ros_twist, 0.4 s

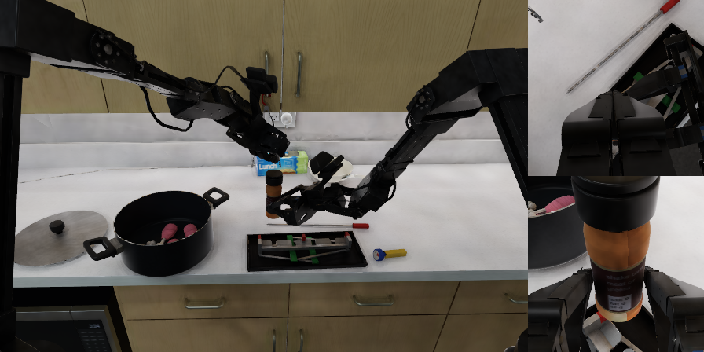R 491 -4 151, 54 78 -31, 82 -57 0, 37. L 497 -2 269, 50 -50 -71, -71 -70 0, 0. Camera -189 44 591, 88 -3 -47, -3 -100 0

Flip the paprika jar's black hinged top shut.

right_twist: {linear: {x: 0.000, y: 0.000, z: 0.000}, angular: {x: 0.00, y: 0.00, z: 0.00}}
right_gripper: {position: 0.000}
left_twist: {linear: {x: -0.001, y: 0.001, z: 0.002}, angular: {x: 0.00, y: 0.00, z: 0.00}}
left_gripper: {position: 0.000}
